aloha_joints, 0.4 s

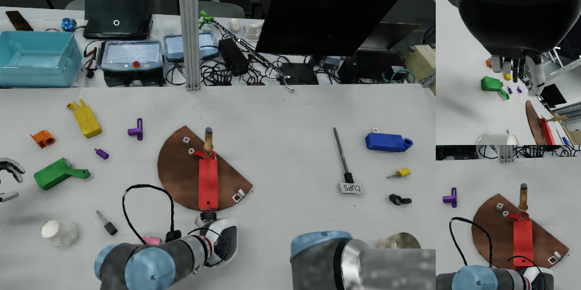R joints 10 -16 52 -295 -74 46, 360 -51 65, 71 33 -62, -3 -87 -50, 51, tips -29 103 195, -29 169 195, -52 159 185, -19 106 114, -62 116 85. L joints -35 -67 -127 17 64 37, 456 478 200, 18 -98 -7, -95 -19 23, 61, tips -66 -93 182, -64 -171 185, -84 -159 173, -37 -102 119, -79 -117 77. Camera 186 -29 844, 50 -7 -86, -6 -100 5
[-0.613, -1.170, -2.215, 0.297, 1.118, 0.650, 0.58, -0.066, -0.093, 0.182, -0.064, -0.171, 0.185, -0.084, -0.159, 0.173, -0.037, -0.102, 0.119, -0.079, -0.117, 0.077, 0.177, -0.271, 0.908, -5.146, -1.292, 0.805, 0.49, -0.029, 0.103, 0.195, -0.029, 0.169, 0.195, -0.052, 0.159, 0.185, -0.019, 0.106, 0.114, -0.062, 0.116, 0.085]

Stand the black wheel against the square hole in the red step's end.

[-0.613, -1.170, -2.215, 0.297, 1.118, 0.650, 0.57, -0.066, -0.092, 0.182, -0.064, -0.172, 0.185, -0.084, -0.159, 0.173, -0.037, -0.102, 0.119, -0.079, -0.117, 0.077, 0.184, -0.265, 0.884, -5.123, -1.293, 0.800, 0.01, -0.029, 0.103, 0.195, -0.029, 0.169, 0.195, -0.052, 0.159, 0.185, -0.018, 0.106, 0.114, -0.062, 0.116, 0.085]
